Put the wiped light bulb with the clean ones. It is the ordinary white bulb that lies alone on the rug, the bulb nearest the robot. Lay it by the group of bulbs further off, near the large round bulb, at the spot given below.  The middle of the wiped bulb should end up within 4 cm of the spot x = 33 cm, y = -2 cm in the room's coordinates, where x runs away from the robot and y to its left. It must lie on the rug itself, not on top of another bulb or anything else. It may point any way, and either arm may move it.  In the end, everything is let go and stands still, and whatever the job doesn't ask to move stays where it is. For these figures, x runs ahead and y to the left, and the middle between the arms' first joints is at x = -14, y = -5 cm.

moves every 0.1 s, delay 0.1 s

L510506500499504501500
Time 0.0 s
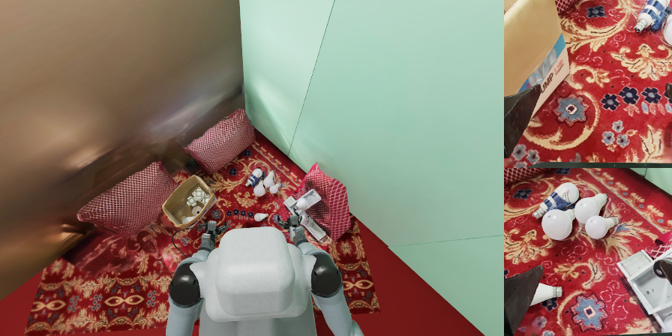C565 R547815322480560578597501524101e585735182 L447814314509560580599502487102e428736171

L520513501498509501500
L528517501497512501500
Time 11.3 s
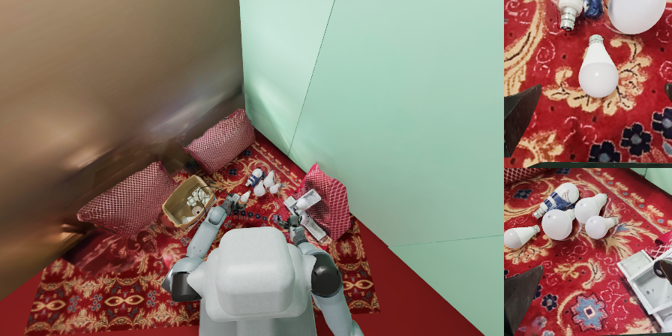C565 R547815322480560578597501524101e585735182 L480842350537576553581501441101e414766230

hold
hold
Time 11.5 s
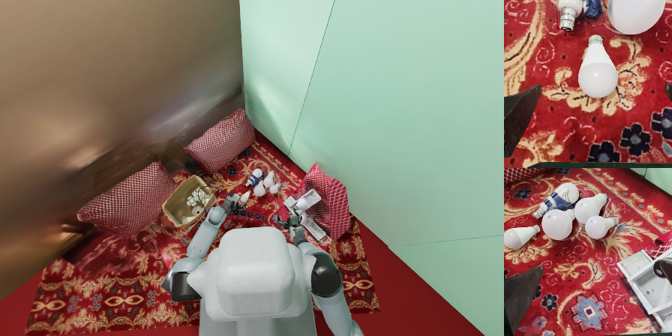C565 R547815322480560578597501524101e585735182 L480842350537576553581501441101e414766230

hold
hold
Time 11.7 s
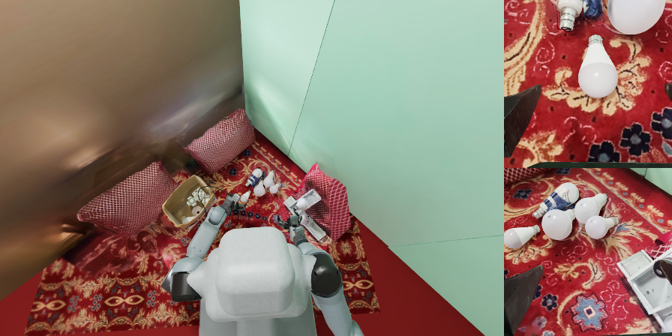C565 R547815322480560578597501524101e585735182 L480842350537576553581501441101e414766230

hold
hold
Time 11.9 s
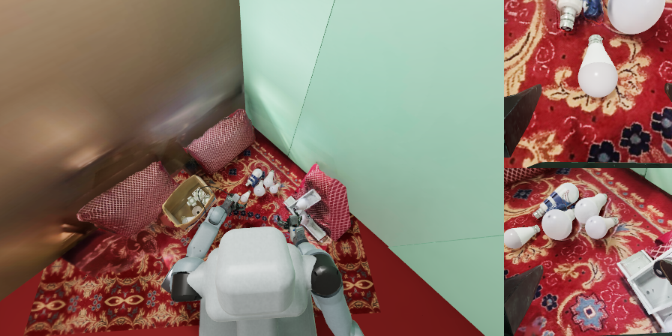C565 R547815322480560578597501524101e585735182 L480842349537577552581501441101e414766230

hold
hold
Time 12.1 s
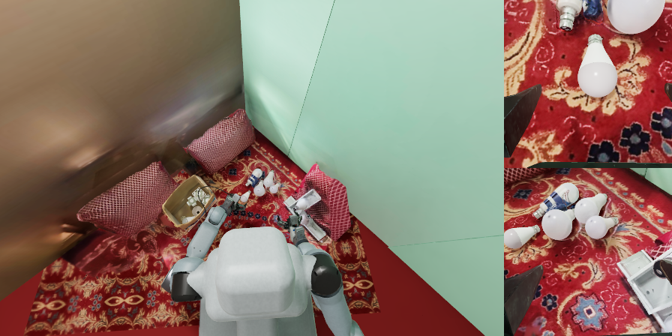C565 R547815322480560578597501524101e585735182 L480842349537577552581501441101e414766230

hold
hold
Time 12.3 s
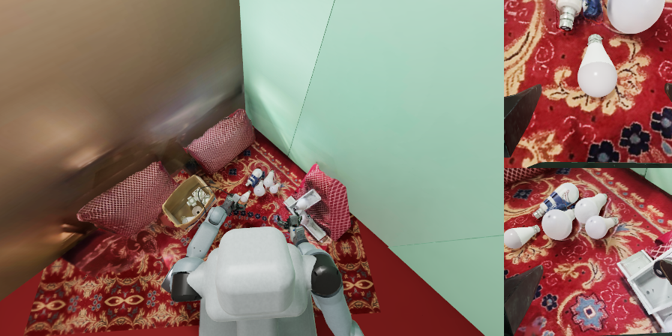C565 R547815322480560578597501524101e585735182 L480842349537577552581501441101e414766230

hold
hold
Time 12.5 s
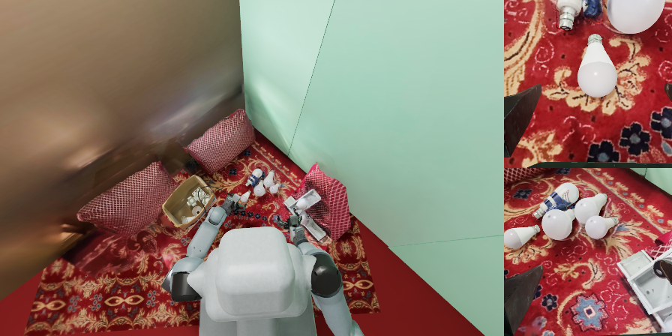C565 R547815322480560578597501524101e585735182 L480842349537577552581501441101e414766230

done
